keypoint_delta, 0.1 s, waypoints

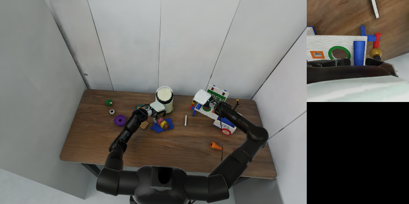R 323 1017 692, 17 96 23, -84 2 54, 30, tips -42 130 170, -41 184 164, -32 123 100, -54 126 97, -74 129 93. L 48 1107 618, 18 96 -19, 73 0 68, 62, tips 13 112 183, 14 196 175, 16 127 110, 35 129 106, 53 131 102. Camera 1165, 0 82 57, 100 0 0

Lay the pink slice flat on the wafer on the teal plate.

R500500500507500497496499505t500501500i500499500m500500500 L502511496507499506493499494t500500500i500500500
